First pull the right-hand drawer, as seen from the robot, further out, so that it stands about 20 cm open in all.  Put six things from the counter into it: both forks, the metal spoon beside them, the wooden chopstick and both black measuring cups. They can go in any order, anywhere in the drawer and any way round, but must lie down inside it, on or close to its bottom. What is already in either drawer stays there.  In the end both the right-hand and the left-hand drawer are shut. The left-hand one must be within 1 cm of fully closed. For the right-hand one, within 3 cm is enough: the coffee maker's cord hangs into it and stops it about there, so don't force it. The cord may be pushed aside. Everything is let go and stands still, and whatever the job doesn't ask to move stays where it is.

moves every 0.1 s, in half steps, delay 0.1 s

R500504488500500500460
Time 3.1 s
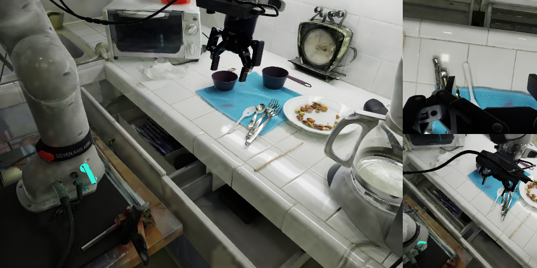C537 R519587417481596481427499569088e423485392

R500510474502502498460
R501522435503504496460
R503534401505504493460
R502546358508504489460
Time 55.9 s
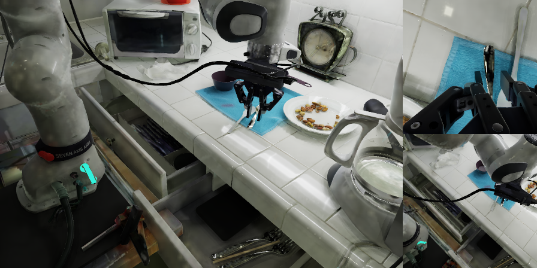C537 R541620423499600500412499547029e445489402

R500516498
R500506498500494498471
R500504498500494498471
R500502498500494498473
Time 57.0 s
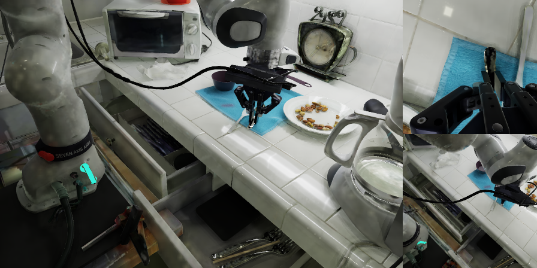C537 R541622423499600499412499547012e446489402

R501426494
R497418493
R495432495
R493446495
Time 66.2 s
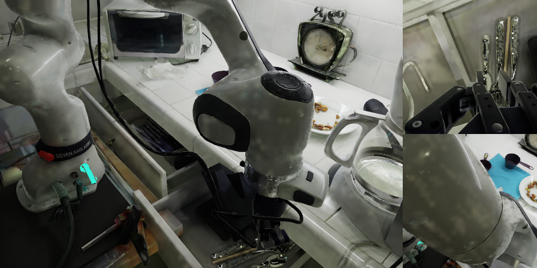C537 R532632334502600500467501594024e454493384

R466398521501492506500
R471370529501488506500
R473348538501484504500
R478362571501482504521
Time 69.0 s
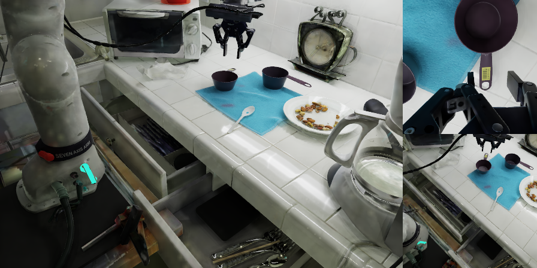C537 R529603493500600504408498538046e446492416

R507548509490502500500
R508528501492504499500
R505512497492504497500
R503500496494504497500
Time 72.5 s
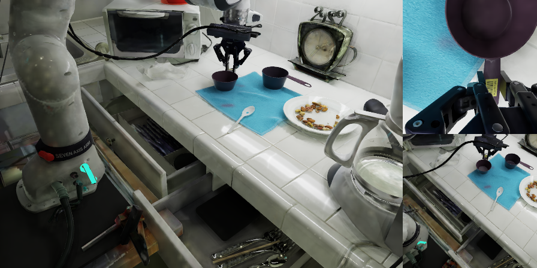C537 R529618493499600499407500537023e453497421

R499462496
R497440495
R494426497
R493418495
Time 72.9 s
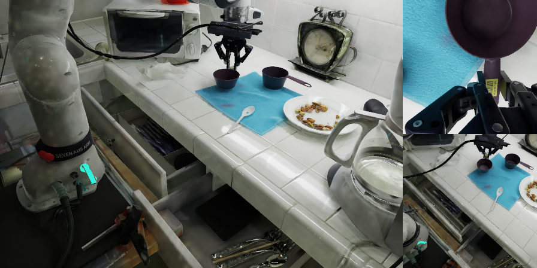C537 R530614493501600500407501536023e451495420

R490430496
R490446496
R488466498
R488480498
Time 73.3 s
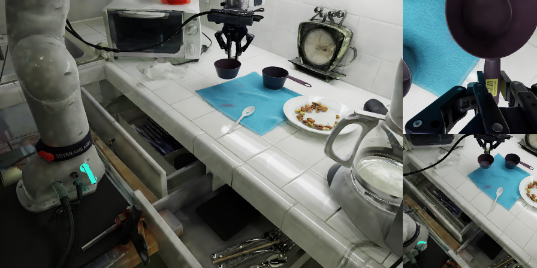C537 R531605493502600500407502536023e448493418

R488488500499500506490
R490490500499500506490
R490490500
R492488501
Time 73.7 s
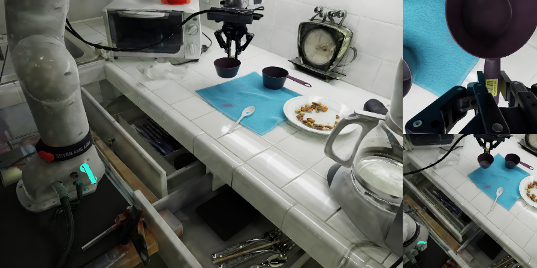C537 R530605493502600499407502536023e448493418

R492488501
R492488501
R492488501
R492490501
R494490501
R496492501
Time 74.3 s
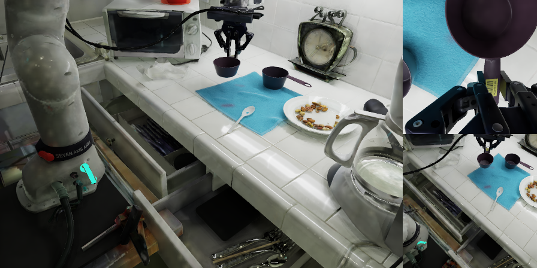C537 R530605493501600499407501536023e448493418

R496494501
R496496501
R496496501
R496496501
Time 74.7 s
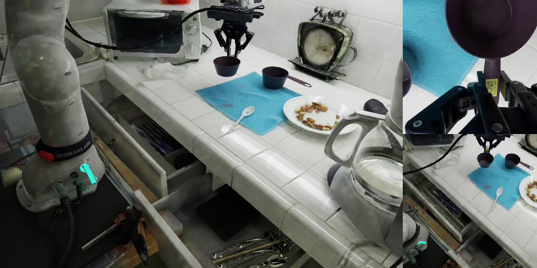C537 R530604493501600499407501536023e448493418

R496496501
hold
hold
hold
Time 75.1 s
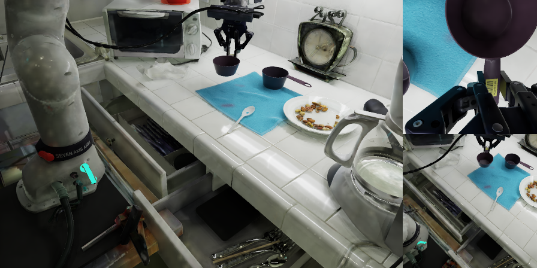C537 R529604493500600499407500536023e447493418

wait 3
R498502486
R498500473
R497500435
R495500400
R492498357
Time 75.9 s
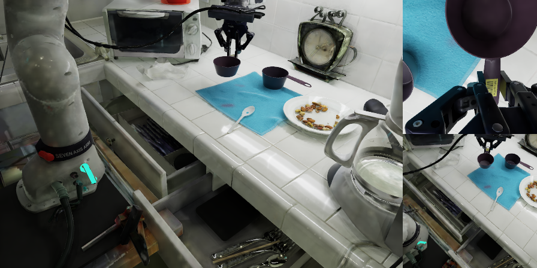C537 R530604487499600499407499535023e445492415

R491496328
R487494315505502497490
R485496313505504495490
R483496315505502495490
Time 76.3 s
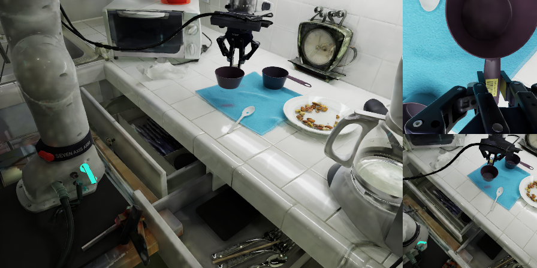C537 R530603461497600498407498537023e438488407

R482498318503502494490
R482498320503502494490
R486500321503502492490
R488500321501500492490
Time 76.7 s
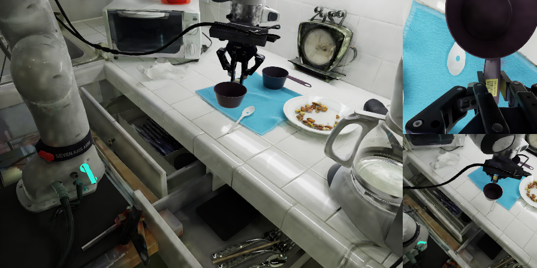C537 R528602434496600500408497538023e429485398

R490500320499500492490
R492498318499500492490
R494498318497500491490
R495498317497500491490
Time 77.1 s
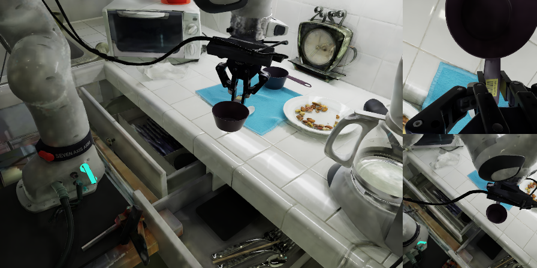C537 R527601406496600501408496539023e422485392

R495500317495500493490
R496500319495500493490
R496500319495500495490
R498498319495500495490
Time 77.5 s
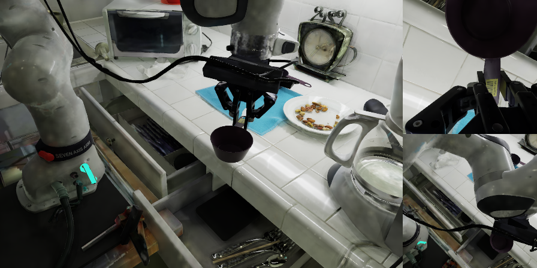C537 R525601383497600502408497540023e419485388

R503496316495500495490
R509502327493500495490
R512512336492498497490
R514542370490498498490
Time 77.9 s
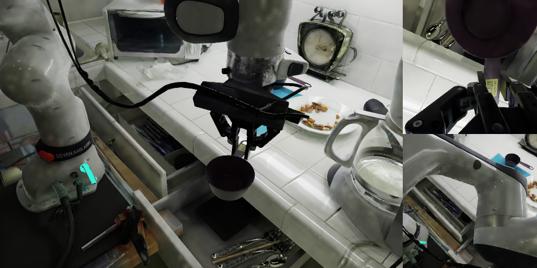C537 R523600358500600504409498541023e419485386

R517570399492498501490
R521596437492500501490
R521612461494500501490
R519630473492500501490
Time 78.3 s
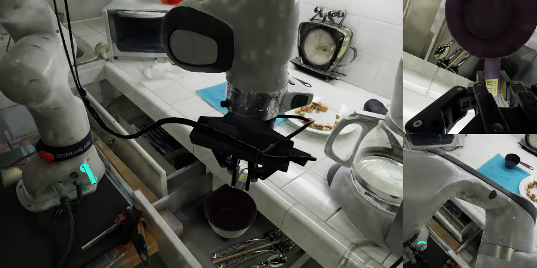C537 R523610344500600503409499541023e429486385

R514642480494500501490
R509650481494500501490
R509654483494498499490
R514648488492498499490
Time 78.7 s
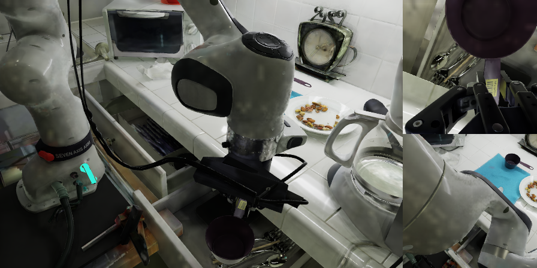C537 R524627344499600503409498541023e442489387

R517644493492498501490
R519630493492498501490
R525616494494498499490
R524596490
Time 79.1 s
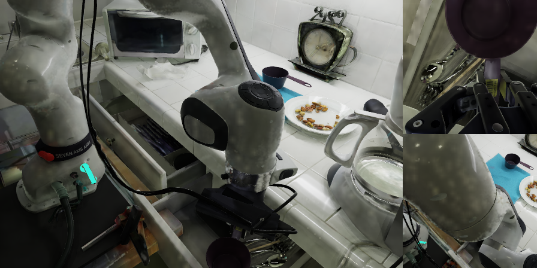C537 R524646345499600502409498541023e459496389

R523582486
R517564483
R515552484
R513536486
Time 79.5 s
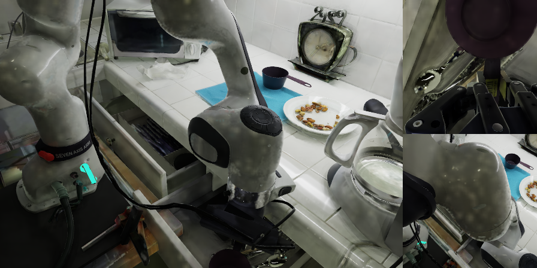C537 R526657345498600501408498540023e468502388

R512524488
R512516490498500498517
R512512492498500498517
R507510493498500498517
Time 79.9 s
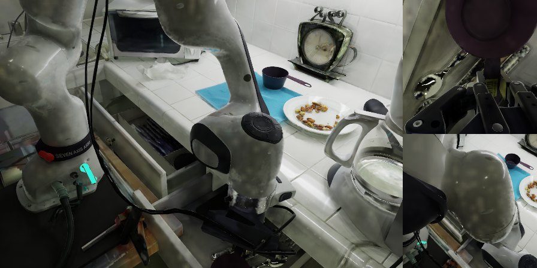C537 R527659345499600501408499540029e470504387

R505510495498500498510
R503510494
R503510494
R503510494
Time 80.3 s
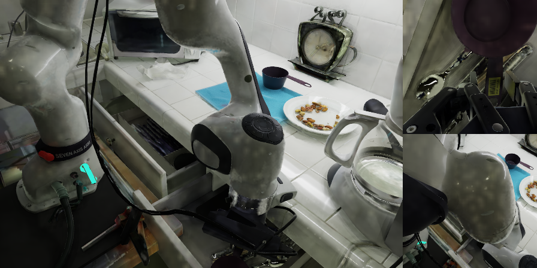C537 R527659344499600501408499540040e471504387

R503510496
R503510496
R501508496
R503506496
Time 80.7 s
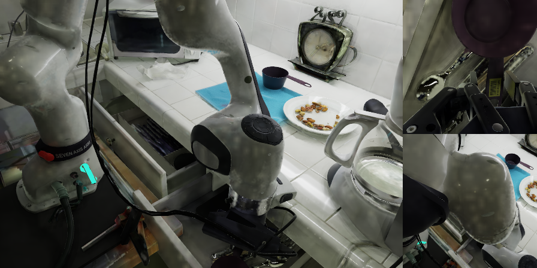C537 R527660344499600501408499540040e471504387

R503506496
R503504496
R502506498
R500506498
R500506498
R501506496
R501506496
R501504496
R502504498
R502504498
R498492500
R496478501
R487440502
R479402505
R466370506
R457354513
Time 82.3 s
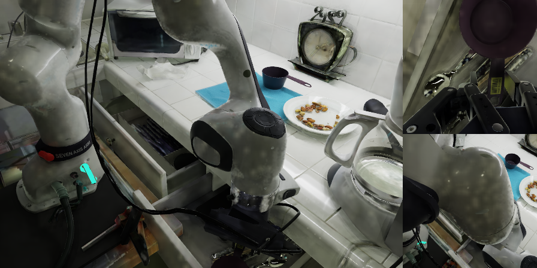C537 R528651342500600499408501539040e465500387

R454366519
R454386523
R459410524504508501500
R466428523502512502500
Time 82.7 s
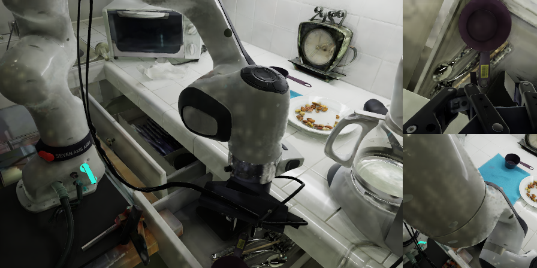C537 R525633342501600500408501539040e449491387

R472414520502524502500
R477392516499536504500
R484364522500548502500
R492342525500556500500
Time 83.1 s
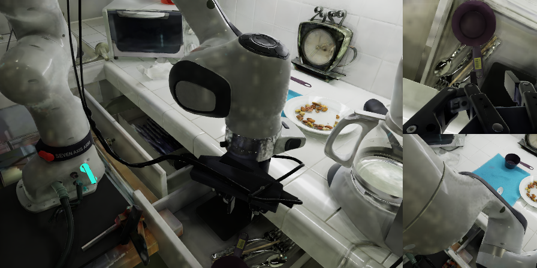C537 R523620343500600500414500551040e436487386

R505358552500560500506
R518380576500560500506
R537426618500562502505
R552464645497564506500
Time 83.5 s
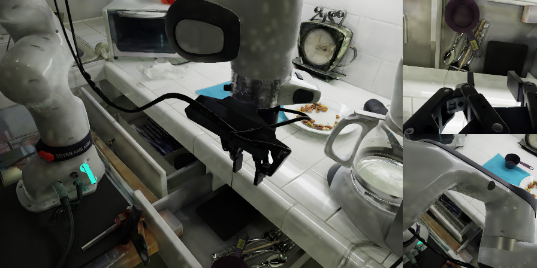C537 R526602350502600502430500571046e424485386

R562490661497564508500
R569502668497566508500
R573504665499566508500
R578506661499568508500
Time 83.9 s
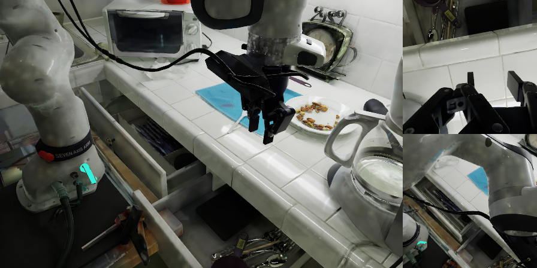C537 R536597375502600501454500589046e425485389

R580506660497568506500
R583506658497568506500
R582506660497568508500
R584506660497568508500
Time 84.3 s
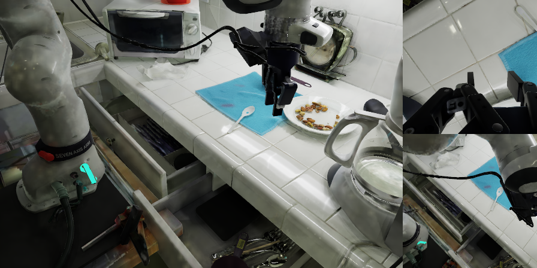C537 R547597401503600501485499599046e435486395

R586506661497568508500
R588506661497568508500
R588508663497568508500
R590508663497568506500
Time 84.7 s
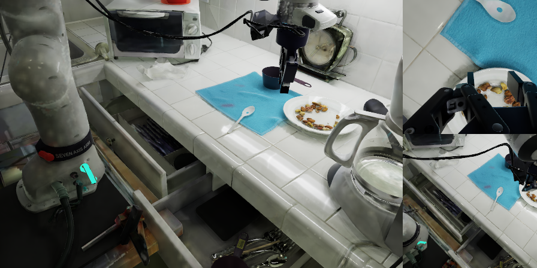C537 R560596430502600502520498598046e448491404

R588508661497566506500
R589508657495564505500
R580514639495560507500
R574522624495556505500
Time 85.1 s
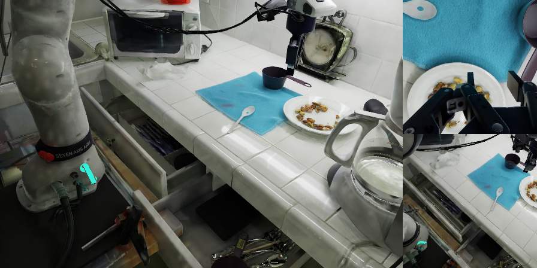C537 R572596455502600502548497587046e460499414

R558544589495542505500
R545560560495530505500
R527560531495520505500
R516550513495514503500
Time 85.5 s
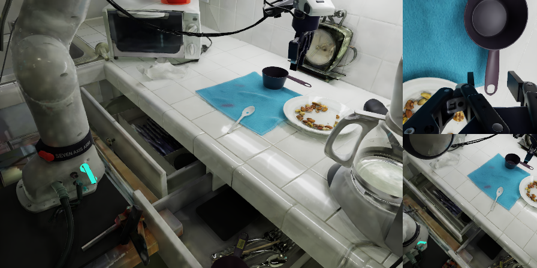C537 R579602467501600502561498579046e469507421

R507530505495510503500
R504512503496508501500
R504504501496508499500
R502502500496508499500
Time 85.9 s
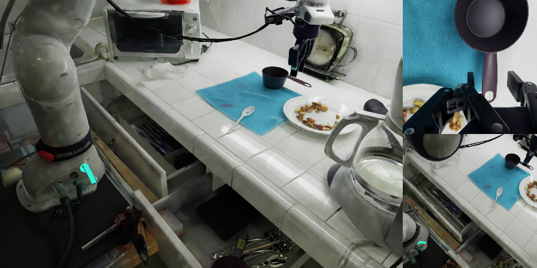C537 R579606468500600501562499578046e471510423

R500504498496508501500
R498504498496508501500
R498506498496506501500
R498506498496506501500
R496506497496506501500
R496506497496506501500
R496506497496506501500
R496506497496506501500
R496506497496506501500
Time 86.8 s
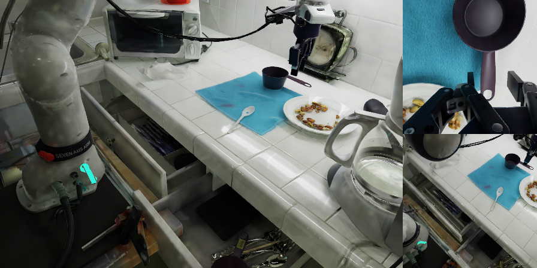C537 R580605468500600502563499578046e471510423

R500520500496500501500
R504532503496494501500
R506544503496492501500
R508550501498494500500
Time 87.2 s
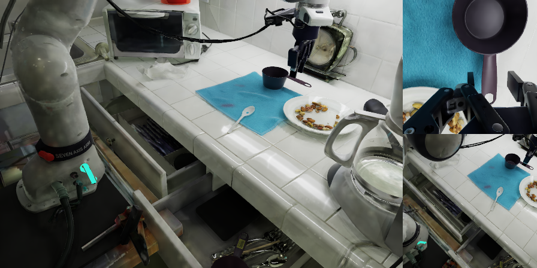C537 R579609468499600501563500578046e472512424

R510546502498494498500
R510540500498494498500
R508524499498494498460
R506512501501494496460
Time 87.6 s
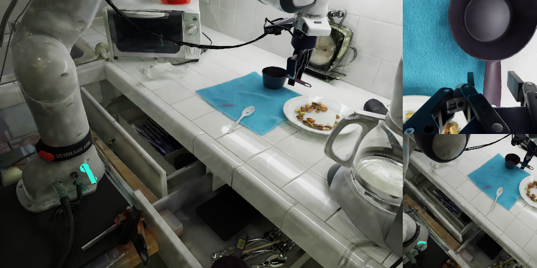C537 R579615468498600500563501578044e474514425

R506504501501494496460
R506500501501494496466
R504500499500494498475
R504502499500494498477
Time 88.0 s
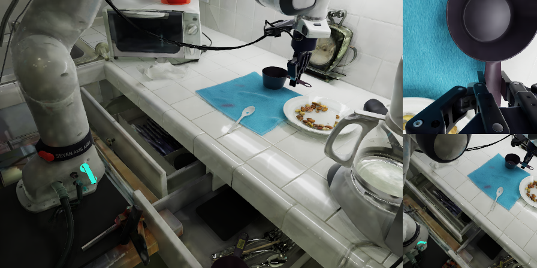C537 R580616469499600500563501578022e474514425

R504492499500494498477
R504482499500494498477
R504460499500494498490
R502440498500494498490
R497426495
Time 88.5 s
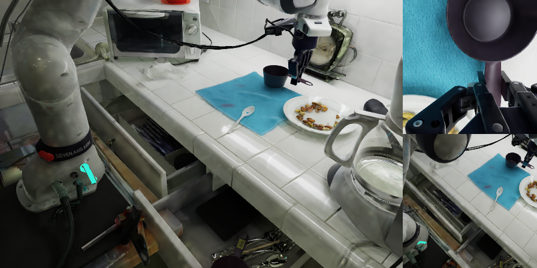C537 R581613469500600500563500578022e474514425

R493420493
R491432490
R492450488
R492470488
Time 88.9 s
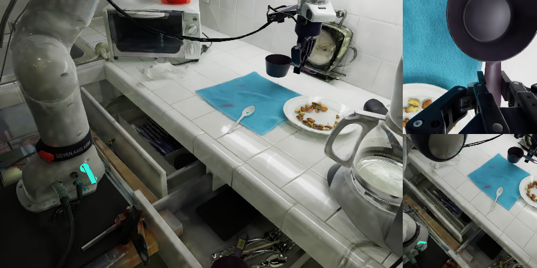C537 R581603470500600501563499578022e473512424

R492486488496496501490
R492492488496496501490
R494494489496496501490
R493492491
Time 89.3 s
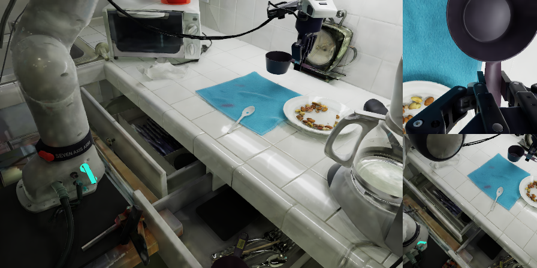C537 R581602470500600501563499578022e472511424

R495492491
R495492491
R495492491
R495492491
R496492489
R496492489
R497494491
R497494491
R497494491
R497494491
R497494491
R497494493
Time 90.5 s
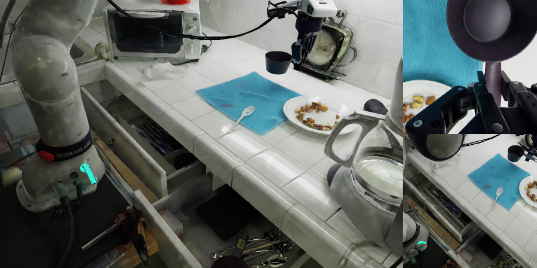C537 R581602469499600500562500578022e472511424

R497496495
R496496497
R496498497
hold
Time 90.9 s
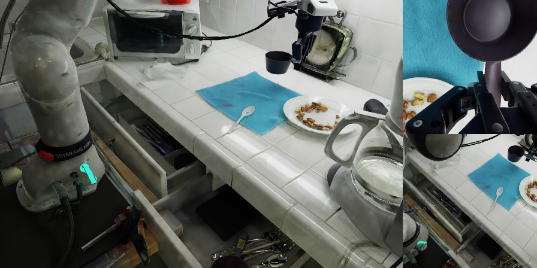C537 R581601469500600499561501579022e472511424

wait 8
R490500486500496500490
R484500475
R468498440502488498490
R454496411502484498490
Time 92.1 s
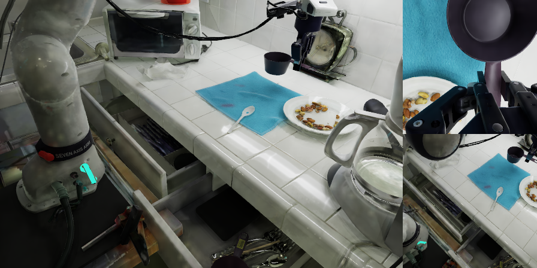C537 R579601465498600499559502581022e469508422

R434494375503476496490
R418492352505472497490
R405492340505470497490
R398490337505470497490
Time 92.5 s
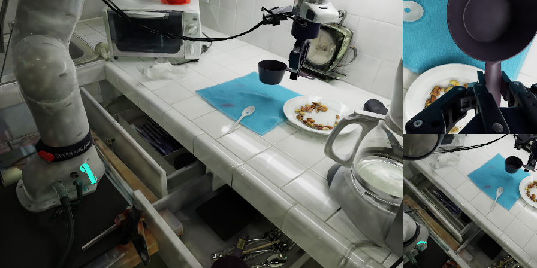C537 R570601445498600498548503588022e461499414

R396490338505470497490
R397490341505468495490
R401490343505468495490
R405490344505468493490
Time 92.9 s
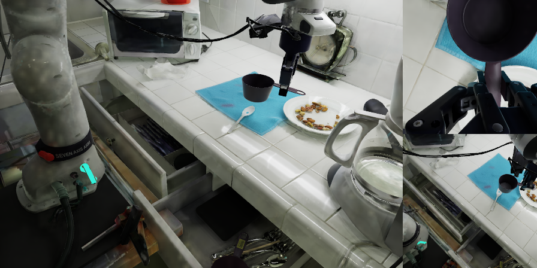C537 R555600419496600498533503594022e447490403

R411490345503468492490
R415488346504468490490
R417488346504468490490
R419486344504468490490
